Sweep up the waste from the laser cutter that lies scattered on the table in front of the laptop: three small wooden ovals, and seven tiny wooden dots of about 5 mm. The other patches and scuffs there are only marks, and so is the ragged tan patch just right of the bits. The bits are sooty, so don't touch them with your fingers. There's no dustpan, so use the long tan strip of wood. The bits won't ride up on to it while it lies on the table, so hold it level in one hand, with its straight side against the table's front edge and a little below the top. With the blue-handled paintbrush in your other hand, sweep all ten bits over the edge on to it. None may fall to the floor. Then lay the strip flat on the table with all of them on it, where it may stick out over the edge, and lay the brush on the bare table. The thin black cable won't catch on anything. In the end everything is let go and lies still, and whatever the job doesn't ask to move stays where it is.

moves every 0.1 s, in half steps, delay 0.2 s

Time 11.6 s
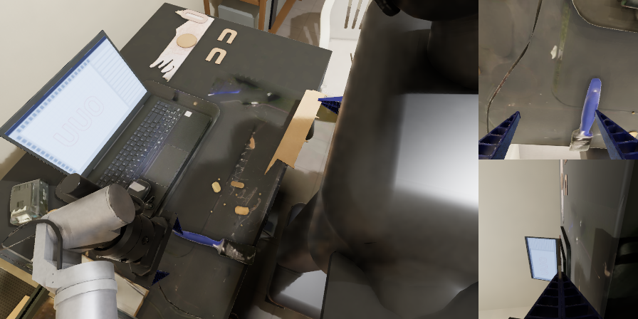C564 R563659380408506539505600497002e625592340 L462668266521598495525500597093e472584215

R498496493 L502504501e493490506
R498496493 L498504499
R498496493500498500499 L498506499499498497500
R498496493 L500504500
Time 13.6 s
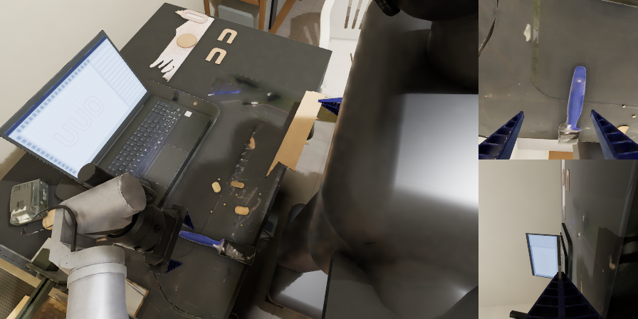C564 R563658378408505538505600497003e626591339 L470669271527596494524500597076e471585220

L522506515498500495500e495498518
L515504510
L513512509498500493487
L510520506497500490487
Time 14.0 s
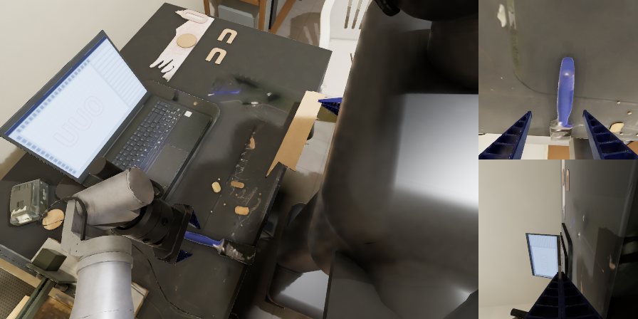C564 R563658378408505538505600497003e626591339 L474670274530595492524500597065e471586223

L507518503498498493492
L502514501499498497488
L501516503500500500489
L502512501500500500483
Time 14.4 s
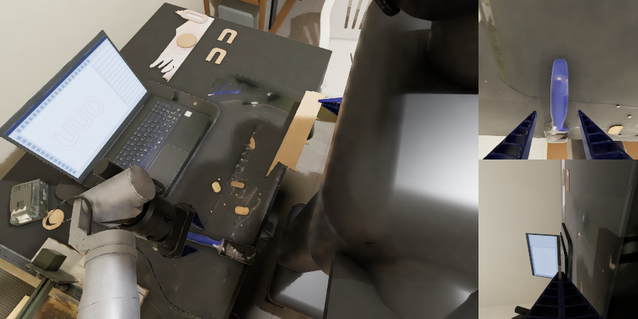C564 R563658378408505538505600497003e626591339 L476674275535593492523500597048e472588226

L501504498500500500489
L498500499500500500494
hold
hold
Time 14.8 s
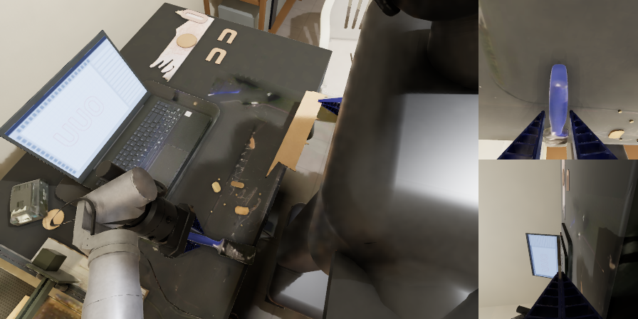C564 R563658378408505538505600497003e626591339 L476675275535593492523500597032e472589226

hold
L500498500500500500468
L500498500500500500468
L500498500500500500481
L500498500500500500481
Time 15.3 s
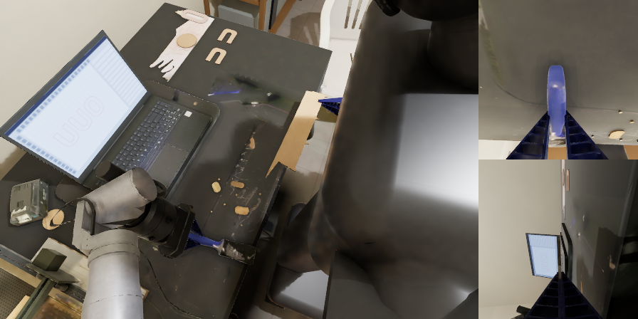C564 R563658378408505538505600497003e626591339 L476675275535593492523500597019e472589226

L500498500500500500481
L498474499
L498450499
L491432513502506505490
L488424525503510508490
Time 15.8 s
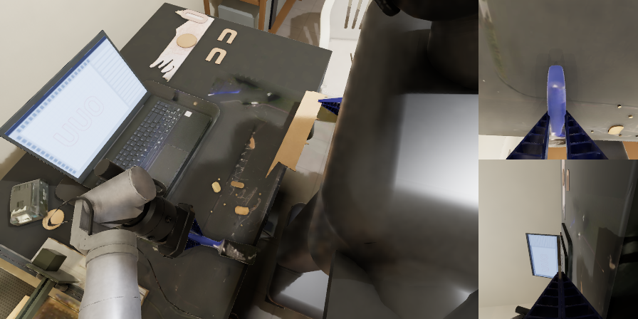C564 R563658378408505538505600497003e626591339 L476669275534593491524501597019e471586226

L485420533505512510490
L482422530504514512490e473444513
L484422530504514512490e475438516
L482424530504512512490
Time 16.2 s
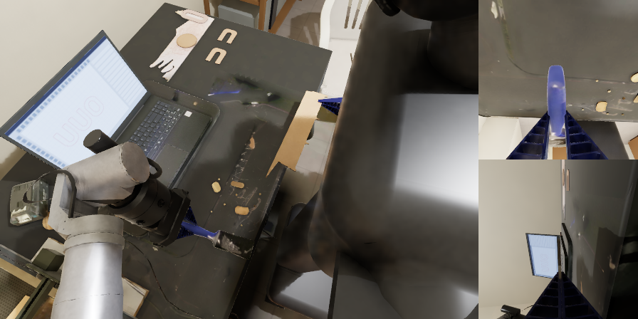C564 R563658378408505538505600497003e626591339 L474655280529595491531500595019e467579227

L485424528505512510490
L482422530505512510490
L489452517503508508490e489458513
L497484507e494474504
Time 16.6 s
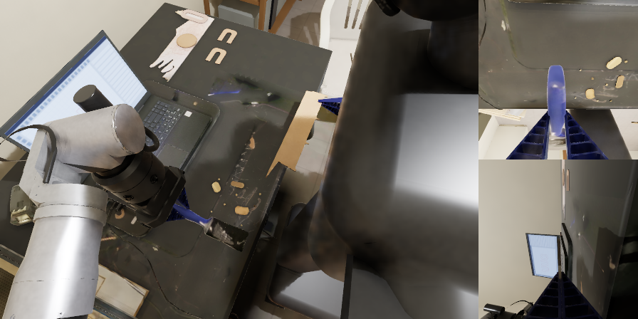C564 R563658378408505538505600497003e626591339 L470638286520598492539500592019e464569230

L499502497
hold
hold
R499508487e496506499
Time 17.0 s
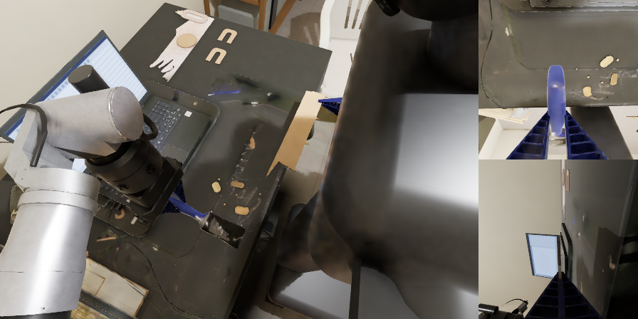C564 R563658378408506538505600498003e626592338 L470637287519598492540500592019e463566231

R495528451498502499499e489516485
R487550405496502499499e478530468
R477560365494502498499e468540455
R467558340493500495499e462540449
R461548329495496496499e458538447
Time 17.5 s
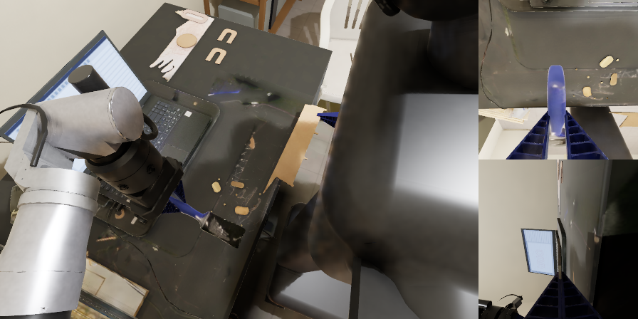C564 R561666362408507539506600497002e622596333 L470637287519598492540500592019e463566231

R460530341496494499499e457534451
R464516370498494499499e464526460
R476506418498494499499e479514477
R490502466e492506493
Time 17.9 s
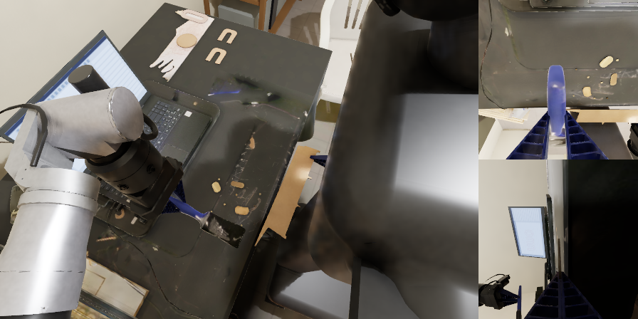C564 R553673329407510536509599496002e615602324 L470637287519598492540500592019e463566231

R496500494
hold
hold
hold
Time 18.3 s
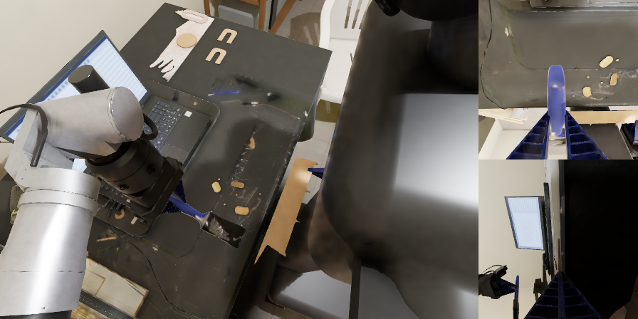C564 R552674326407511535510599495003e613603323 L470637287519598492540500592019e463566231

R497504503
R496508505501500498499
R498512506
R499510504499500497499
R499506504
R499502504500504500499
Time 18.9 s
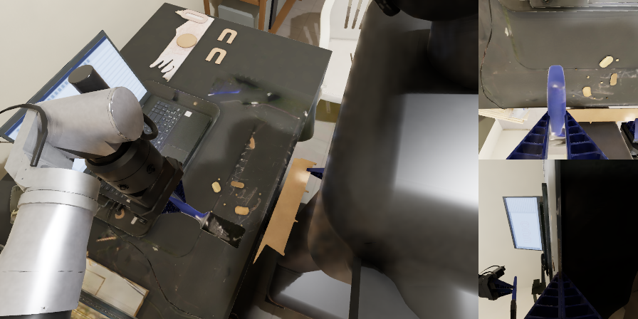C564 R551675327407512535511599495003e612604322 L470637287519598492540500592019e463566231

R499502504
R495500502
R494500504500502500499
R493500506
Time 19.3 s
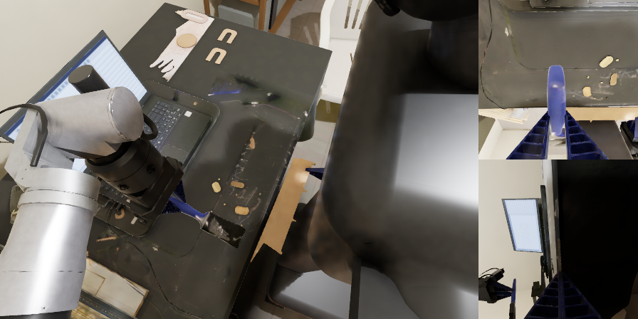C564 R551676327407512536511599495003e612604322 L470637287519598492540500592019e463566231

R496500505
R496500505
R496500505
R493500506
